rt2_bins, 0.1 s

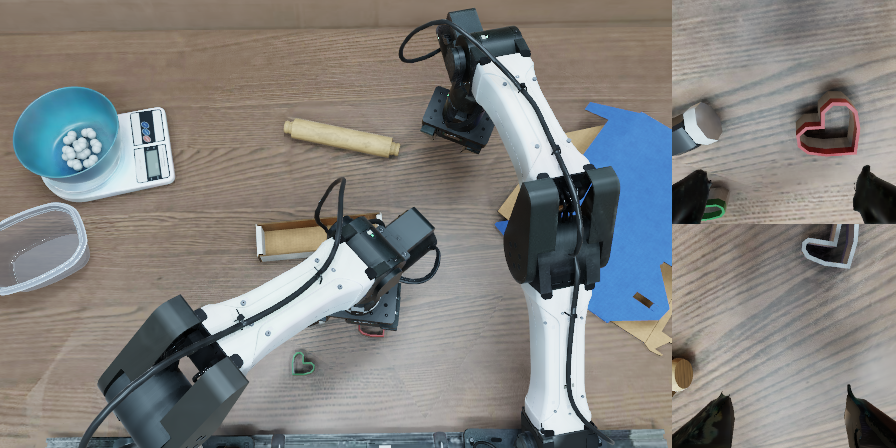R 479 -164 80, 8 3 -100, -42 -90 -6, 48. L 201 1 74, -4 3 -100, -15 -99 -2, 64. Camera 26 22 900, 36 0 -93, -2 -100 -1

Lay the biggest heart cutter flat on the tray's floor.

0 137 122 128 129 126 121 102 126 124 122 127 127 127 62
